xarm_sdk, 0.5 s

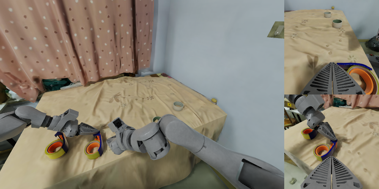R 407 195 133, 45 59 -67, 79 -61 -1, 0. L 514 312 73, 29 -69 -66, -92 -39 0, 0. Base. Camera 48 25 645, 84 0 -55, 0 -100 -1
right.set_servo_cartesian([406.7, 194.9, 132.5, -178.9, -48.2, 51.4])
right.set_gripper_position(0)
left.set_servo_cartesian([513.5, 311.8, 72.6, -179.8, -48.6, -67.2])
left.set_gripper_position(0)
base.move(0.0, 0.0, 0.0)

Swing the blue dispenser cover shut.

right.set_servo_cartesian([396.9, 177.8, 148.2, -179.4, -47.9, 52.0])
left.set_servo_cartesian([511.5, 313.4, 68.7, -180.2, -48.0, -66.8])
base.move(-0.1, -0.1, 0.0)
